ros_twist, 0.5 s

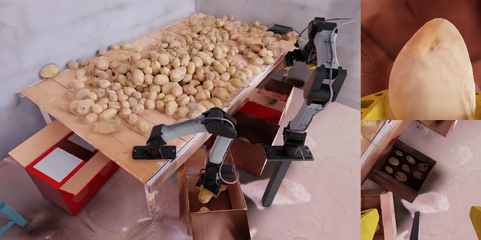R 269 -360 750, 44 -2 -90, -1 -100 2, 94. L -40 48 198, -1 2 -100, -50 -87 -1, 64. Camera -747 198 1325, 75 -1 -66, -1 -100 0

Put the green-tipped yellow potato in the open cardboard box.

right_twist: {linear: {x: 0.000, y: 0.000, z: 0.000}, angular: {x: 0.00, y: 0.00, z: 0.00}}
right_gripper: {position: 0.094}
left_twist: {linear: {x: 0.001, y: 0.001, z: -0.003}, angular: {x: 0.00, y: 0.00, z: 0.01}}
left_gripper: {position: 0.022}
